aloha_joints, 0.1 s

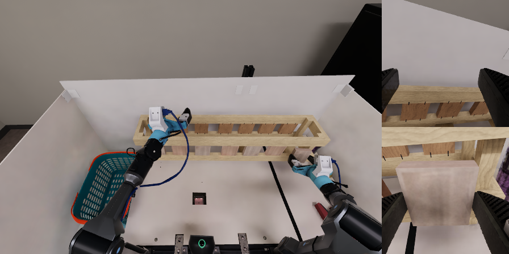R joints -51 91 -38 -69 -47 44, 379 -469 301, 94 -4 -34, -6 -100 -4, 77. L joints -18 82 -73 -44 1 28, 469 140 539, 95 -30 -10, -26 -93 27, 94. Camera -49 71 1009, 67 1 -74, -1 -100 -2
[-0.312, 1.430, -1.272, -0.770, 0.024, 0.490, 0.99, -0.888, 1.592, -0.668, -1.196, -0.822, 0.766, 0.81]

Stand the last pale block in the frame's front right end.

[-0.312, 1.430, -1.272, -0.770, 0.024, 0.490, 1.00, -0.890, 1.590, -0.677, -1.202, -0.839, 0.758, 0.39]
